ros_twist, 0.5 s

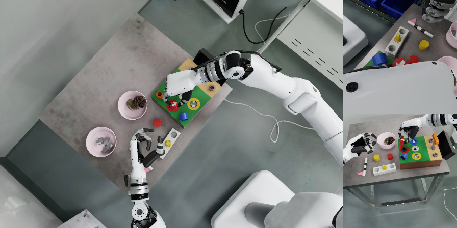R 560 19 139, -38 61 -70, 78 61 11, 23, tips -39 128 189, -45 170 207, -50 121 152, -70 125 143, -91 131 136. L 523 138 192, 7 -96 27, 99 4 -12, 23, tips 22 99 201, 22 158 213, 33 118 159, 55 122 155, 77 127 151. Camera 441 145 1001, 12 -11 -99, -69 -73 0

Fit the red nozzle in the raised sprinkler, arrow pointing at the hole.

right_twist: {linear: {x: 0.012, y: -0.011, z: -0.056}, angular: {x: -0.50, y: -0.15, z: 0.26}}
right_gripper: {position: 0.000}
right_thumb: {thumb_x: 0.000, thumb_y: 0.000, thumb_z: 0.000}
right_index: {index_x: 0.000, index_y: 0.000, index_z: 0.000}
right_middle: {middle_x: 0.000, middle_y: 0.000, middle_z: 0.000}
right_ring: {ring_x: 0.000, ring_y: 0.000, ring_z: 0.000}
right_little: {little_x: 0.000, little_y: 0.000, little_z: 0.000}
left_twist: {linear: {x: 0.000, y: 0.000, z: 0.000}, angular: {x: 0.00, y: 0.00, z: 0.00}}
left_gripper: {position: 0.030}
left_thumb: {thumb_x: 0.000, thumb_y: 0.000, thumb_z: 0.000}
left_index: {index_x: 0.000, index_y: 0.000, index_z: 0.000}
left_middle: {middle_x: 0.000, middle_y: 0.000, middle_z: 0.000}
left_ring: {ring_x: 0.000, ring_y: 0.000, ring_z: 0.000}
left_little: {little_x: 0.000, little_y: 0.000, little_z: 0.000}
